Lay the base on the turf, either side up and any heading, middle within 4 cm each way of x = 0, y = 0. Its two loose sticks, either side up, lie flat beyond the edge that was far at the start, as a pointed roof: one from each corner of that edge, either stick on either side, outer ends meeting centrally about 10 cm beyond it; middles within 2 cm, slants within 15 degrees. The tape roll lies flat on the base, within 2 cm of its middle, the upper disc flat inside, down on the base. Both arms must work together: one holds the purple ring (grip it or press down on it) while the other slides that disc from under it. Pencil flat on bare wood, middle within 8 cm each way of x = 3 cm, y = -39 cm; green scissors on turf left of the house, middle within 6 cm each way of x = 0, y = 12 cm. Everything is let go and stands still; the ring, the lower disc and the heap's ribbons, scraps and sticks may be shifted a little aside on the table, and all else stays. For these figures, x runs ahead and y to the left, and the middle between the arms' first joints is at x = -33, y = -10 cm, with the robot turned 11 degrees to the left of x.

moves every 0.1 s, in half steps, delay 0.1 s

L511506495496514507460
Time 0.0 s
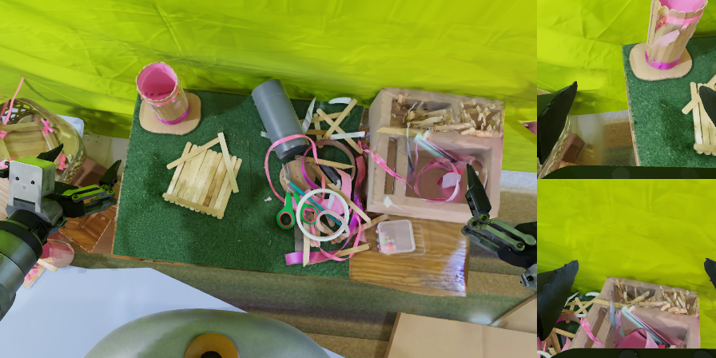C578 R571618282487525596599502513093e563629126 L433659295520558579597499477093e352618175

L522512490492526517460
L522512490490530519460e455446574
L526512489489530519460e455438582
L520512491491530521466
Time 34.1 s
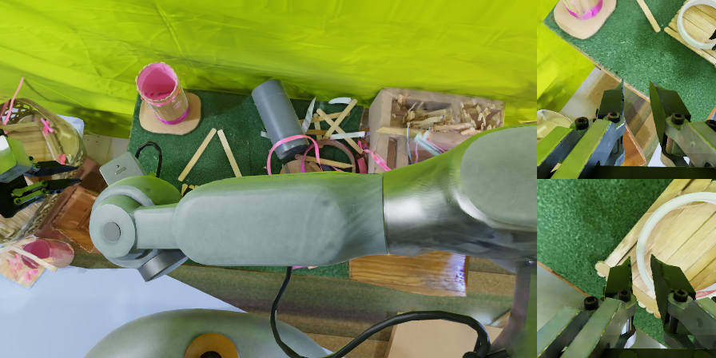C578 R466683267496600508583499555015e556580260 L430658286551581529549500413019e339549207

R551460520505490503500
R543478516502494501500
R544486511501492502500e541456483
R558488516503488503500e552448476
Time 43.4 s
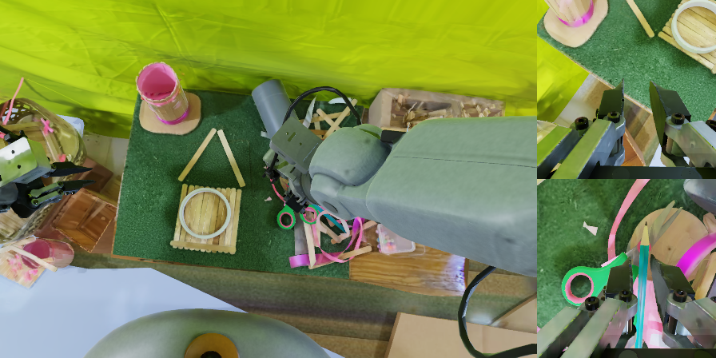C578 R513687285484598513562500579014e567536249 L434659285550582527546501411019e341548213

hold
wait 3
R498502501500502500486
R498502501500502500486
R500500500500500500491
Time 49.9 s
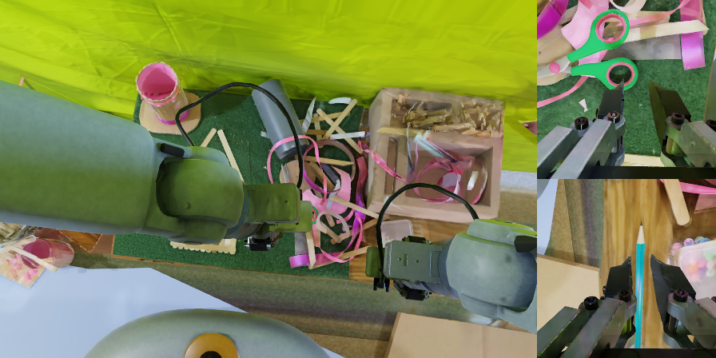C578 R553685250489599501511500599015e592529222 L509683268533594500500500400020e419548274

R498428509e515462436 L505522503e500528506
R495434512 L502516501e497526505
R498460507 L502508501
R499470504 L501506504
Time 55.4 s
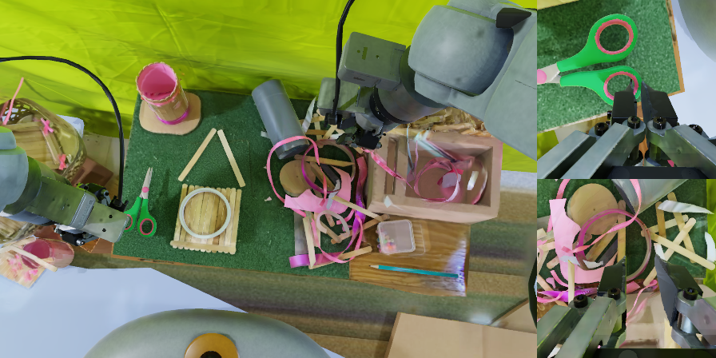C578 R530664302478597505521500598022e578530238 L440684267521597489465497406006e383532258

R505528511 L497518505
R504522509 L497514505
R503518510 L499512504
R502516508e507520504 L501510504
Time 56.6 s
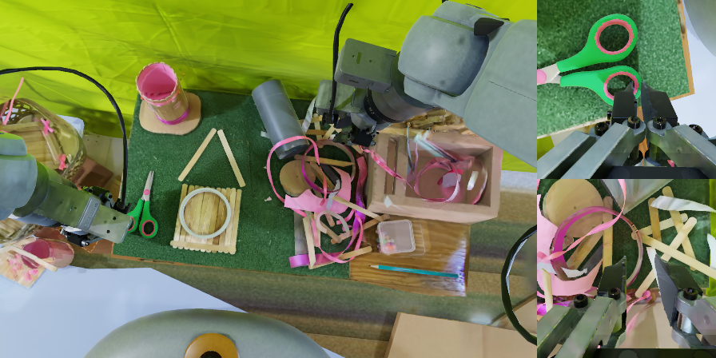C578 R530672305478597505521500598022e578536242 L440689267521597489465497406006e383536260

L499500504
hold
hold
hold
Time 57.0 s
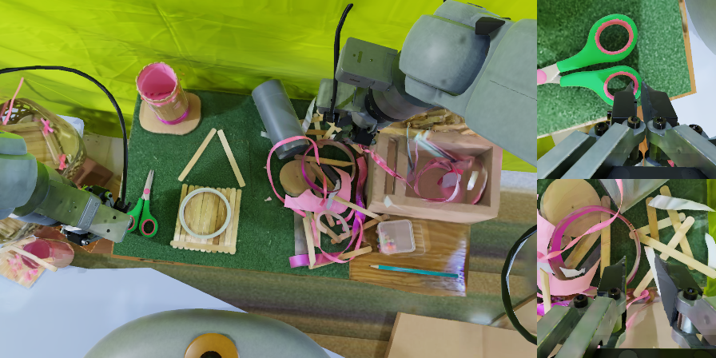C578 R531672305478597505521499598022e578537242 L439689267521597489465497406006e383536260

L500496500500500500514
L500494500500500500509
L495472503500500500507
L490450503
L517454510499488498500
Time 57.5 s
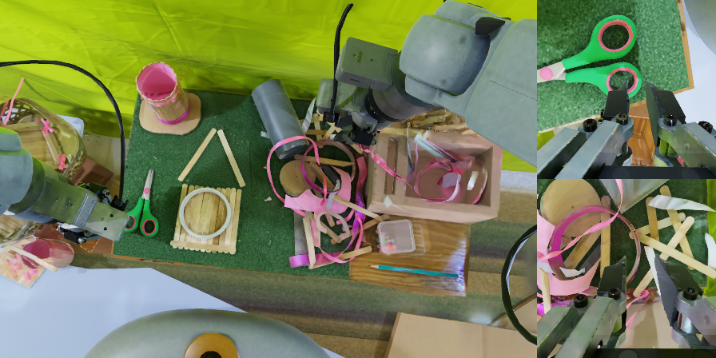C578 R531672305478597505521499598022e578537242 L439684269521597489465497407014e383533259

L544470511499478498500
L564484515501474498500
L570492517503470495500e497526513
L551498507501480496500e494524510
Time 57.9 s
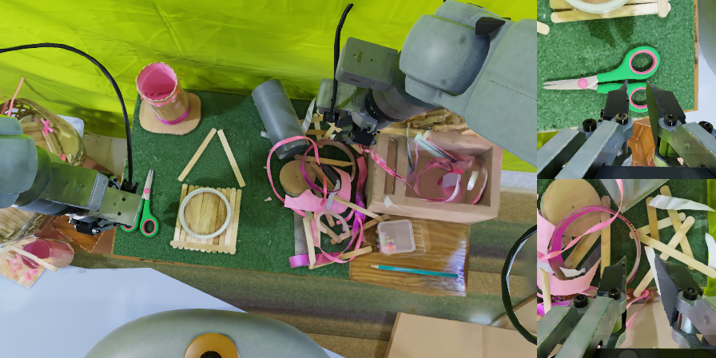C578 R531672305478597505521500598022e578537242 L450680273524597495483499401014e383532258

R502508499 L551498505499480496500
R502514499 L563496513501472498500
R502514499 L552496511501478498500
R501512502 L552496509501480496500
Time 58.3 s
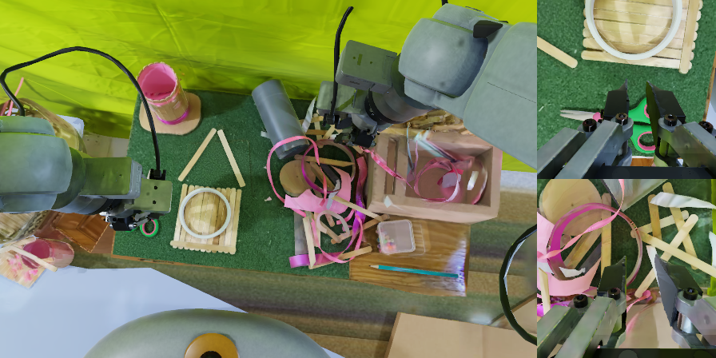C578 R531674305478597505522500598022e578538243 L460679275527596500500500400014e385536261

R501514504 L561498513501474498500e538508521
R501514502 L552496511499480498500e547496521
R501514502 L551496514501480498500
R501516502 L557498520503472497500
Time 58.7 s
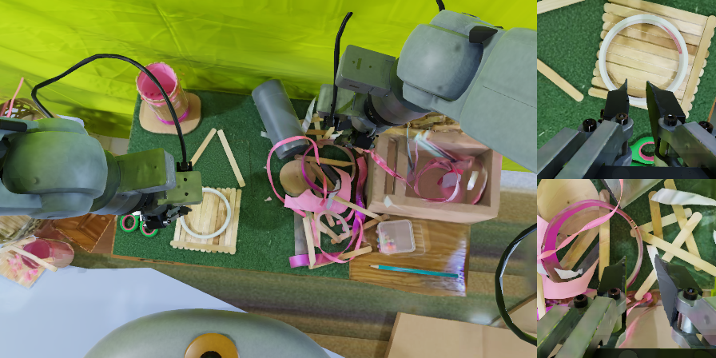C578 R531676305478597505522500598022e578539244 L471678278528596506517501402014e391538265

R501512502 L550498510501480498500
R501512502 L551498512499480498500e548498517
R501514504 L560496517501472498500e558498518
R501512502 L550494516503480497500
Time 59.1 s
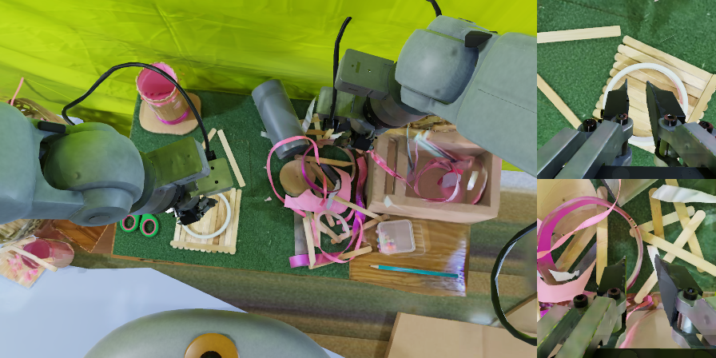C578 R531679305478597505522500598022e578541245 L483678281528595512535501406014e399540268

R501512502 L551496512501480498500
R501514502 L560498517499472498500
R501512502 L557496512501480496500
R499510502 L550496516501480498500
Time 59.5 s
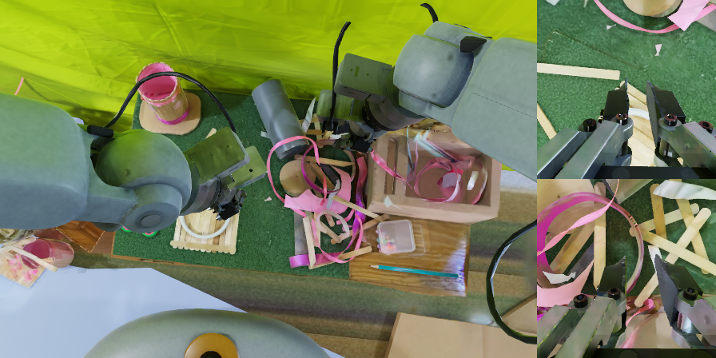C578 R532681305478597505522500598022e578543245 L494677284528594517549501413014e407543271

R499510502 L549498514501476498500
R498512501e506514500 L555496515501480496500e520542513
R499506502e506510498 L527500508499488498500e498538509
R499504502 L522500507499488498500
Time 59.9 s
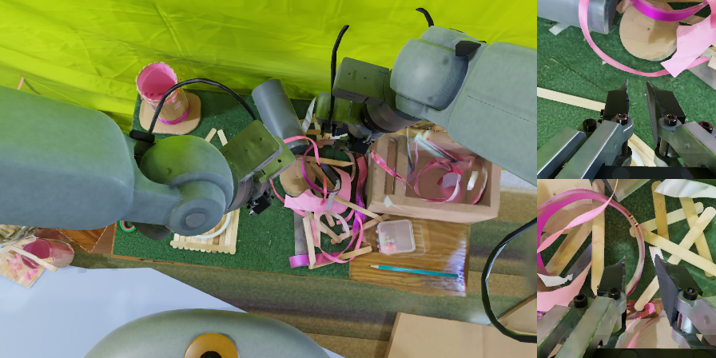C578 R531683305478597505521500598022e578544246 L502676286527594521561501420014e412548273

R501504502 L523498509500488500500
R500506500 L526498506499490498500
R498504501 L520498507501490498500e495536505
R499504502 L514500505500492500500e491542506
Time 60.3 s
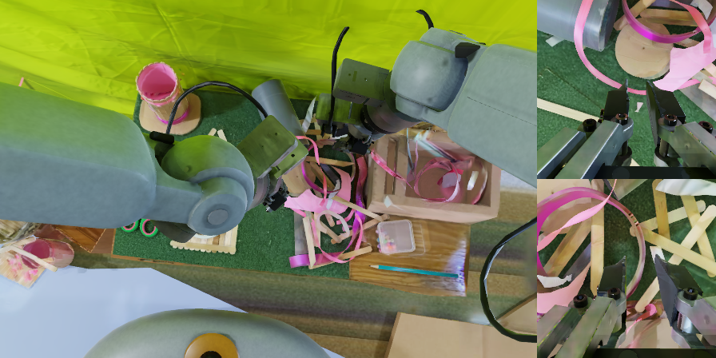C578 R532684305478597505522500598022e578545246 L507676288526593524567501426014e414552274

R499504502 L515500500499494498500
R499502502 L514498505500494500500
R499502502 L513500503500494500500
R499502502 L514500505500494500500e497530503
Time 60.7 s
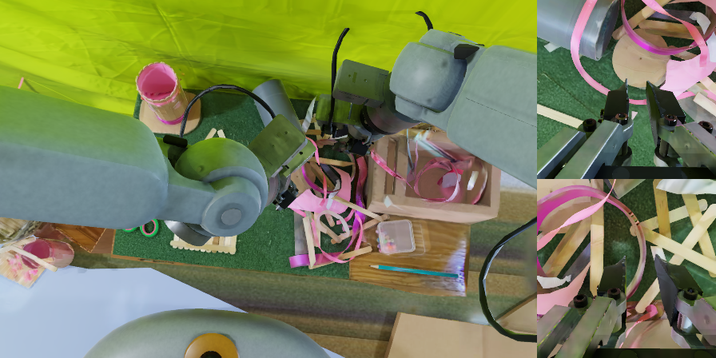C578 R532684305478597505522500598022e578546246 L510676289525593526570501428014e414557275

R499502502 L504502501e490528503
hold
hold
hold
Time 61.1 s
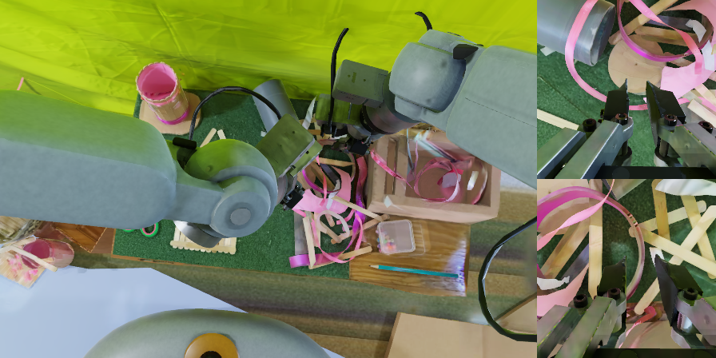C578 R531685305478597505522500598022e578546246 L511676289525593526571501430014e414560276

hold
hold
hold
R500500500500502500478 L505522503500500500486
R500500500500502500478 L510540506500500500486
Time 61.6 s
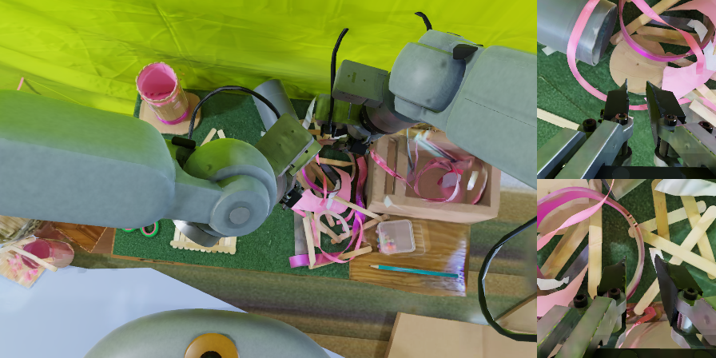C578 R531685305478597505522499598018e578546246 L510676289525593526571501430012e414561276

R499500498500500500486 L509544504500500500492e503552503
L508534506e496550501
L505518503
L503514505
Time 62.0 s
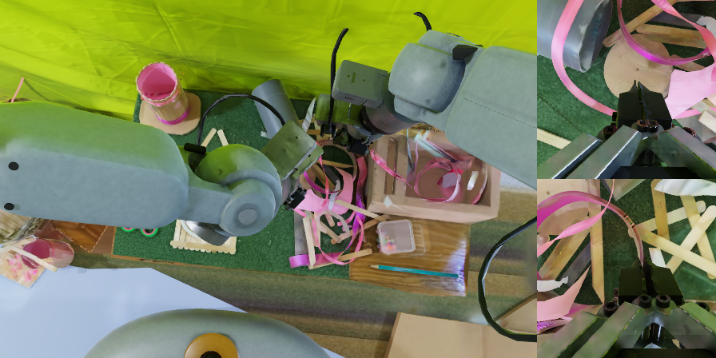C578 R531685305478597506522499598003e578546246 L512684290525593526571501430000e415569276

L505514505
L507518502e498528499
L507516502e496530499
L505516503
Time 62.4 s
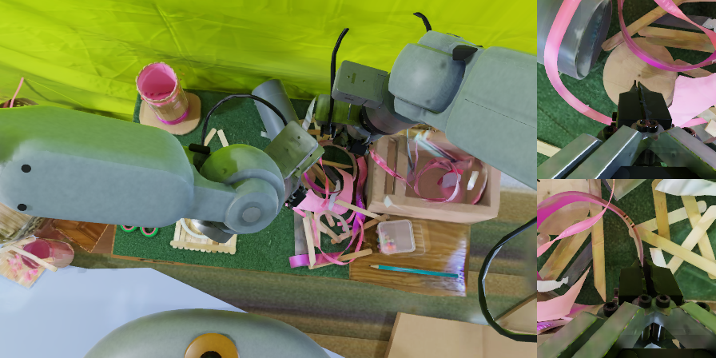C578 R531685305478597506522499598003e578546246 L513687290525593526571501429000e415572276

L503514505
L505514503
L504508499
Le496510499
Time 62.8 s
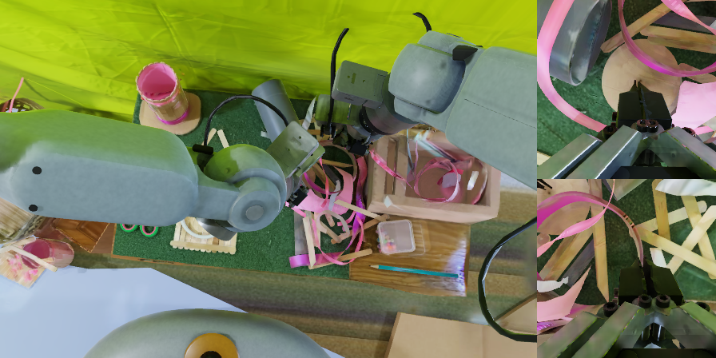C578 R531685305478597506522499598003e578546246 L513689291525593526571501430000e416575276

Le496508499
hold
hold
R500496500 L496502499
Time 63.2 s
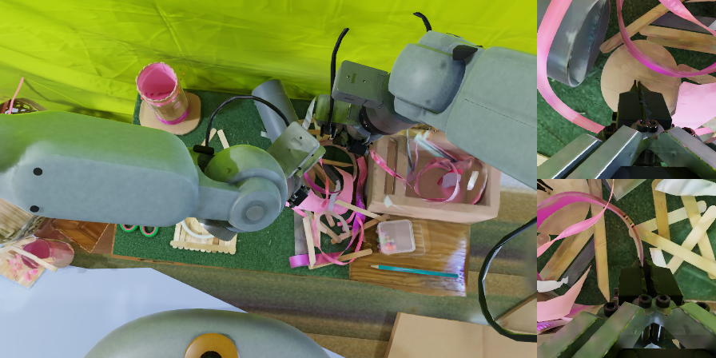C578 R531685305478597506522499598002e578546246 L514689291525593526571501430000e415576276

R500492500 L494504500
R502494501 L485504500
L479504499
R504500501 L475504498
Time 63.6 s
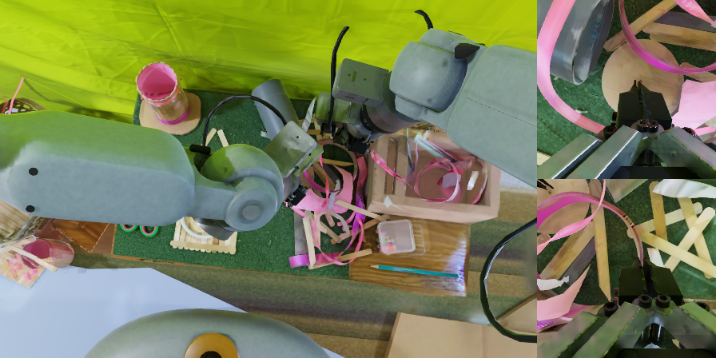C578 R531684306478597506522499598002e578545246 L512689292525593526571501430000e414576276

R507500502 L475504498e474506496
R509500504 L477504498e476508496
R509502502 L481504497
R507502502 L482504494
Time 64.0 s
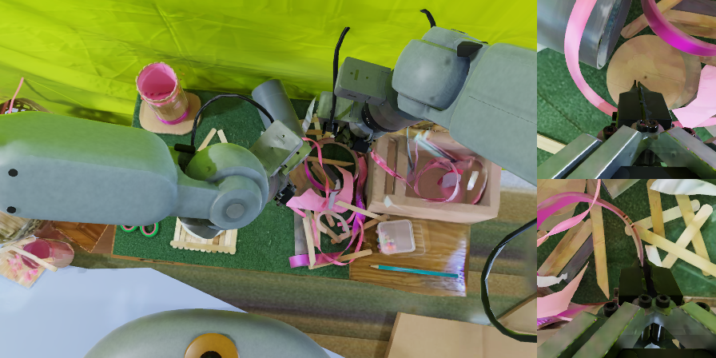C578 R532684306478597506522499598002e578545246 L508689292525593526571501430000e410577275

R506502500 L483506496
R506502498 L486498495
R504502499 L491492496
R504502499 L497488497
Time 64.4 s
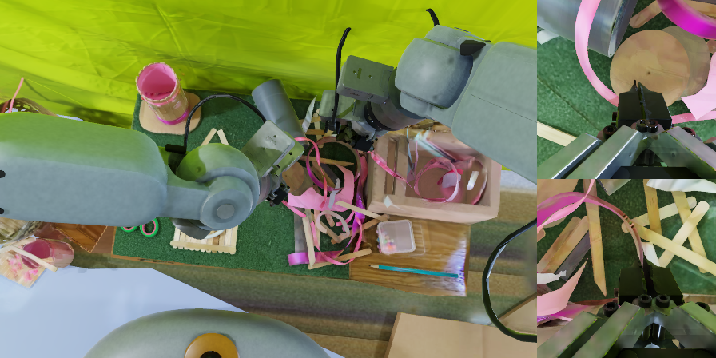C578 R533683306478597506522499598002e579545246 L506689292525593526571501430000e408576275

L500486500
L502490499
L500494500
hold
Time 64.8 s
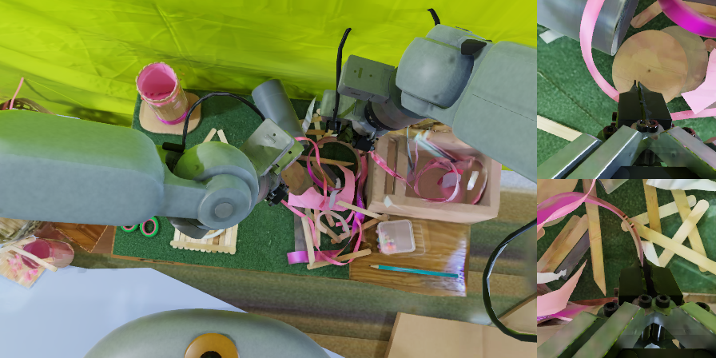C578 R533683307478597506522499598002e579545246 L506688292525593526571501430000e407575275

hold
hold
hold
hold
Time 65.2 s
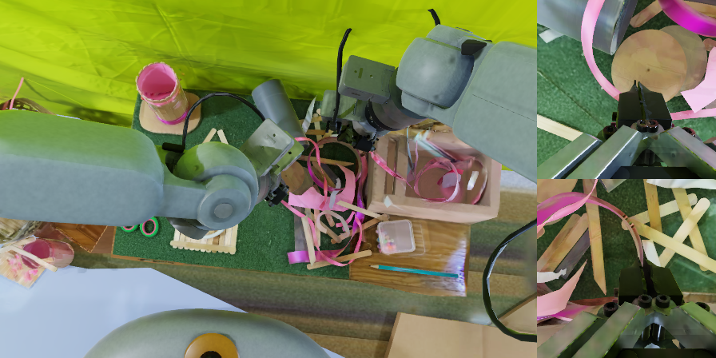C578 R533684306478597506522499598002e579545246 L506687292525593526571501430000e407575275

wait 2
L506500500496498499540
L513502501494496500540
L516502506494496500540
L517502502494496500540
L516502504494494500530
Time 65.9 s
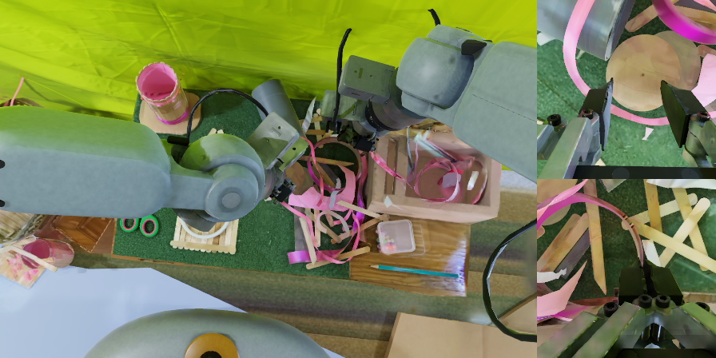C578 R533684306478597506522499598002e579545246 L508687292524594522573497432048e409575275

L517502504494496500519
L509504504496498499508
L505506503
L502512499e509498502
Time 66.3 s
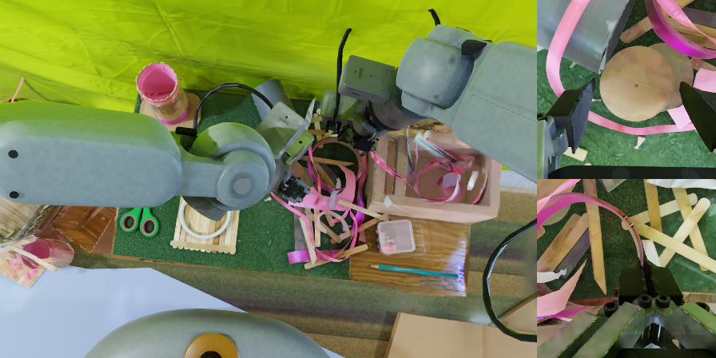C578 R533684306478597506522499598002e579545246 L510688292524595520574495433068e411576275

L502516499e511498501
L500514500
L500508500
L500504500
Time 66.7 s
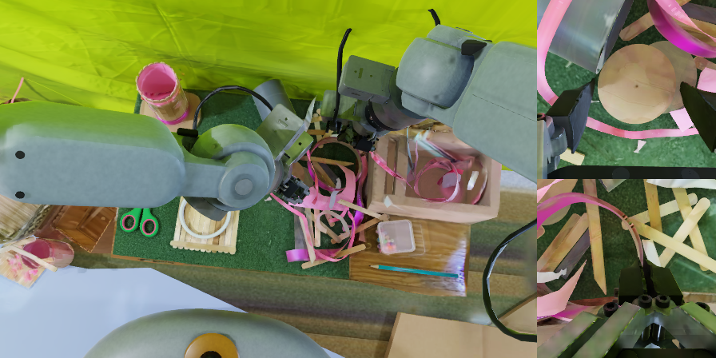C578 R533684306478597506522499598002e579545246 L510689292524595519574495433068e411576275

hold
hold
hold
L502502499500500500485
L502502499500500500485
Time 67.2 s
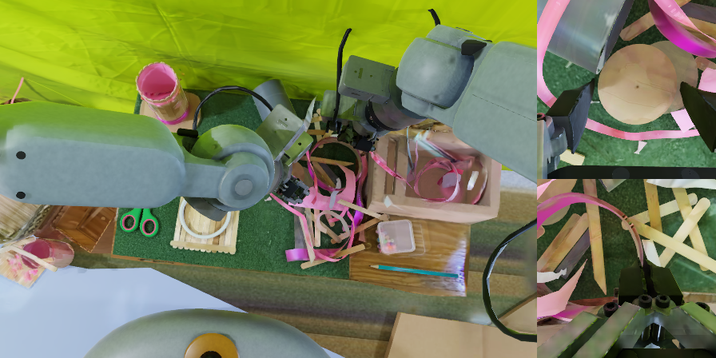C578 R533684306478597506522499598002e579545246 L510690292524595520574495433066e412576275

L499502498500500500489
L499502498500500500492
L499502498500500500492
L498502499500500500492
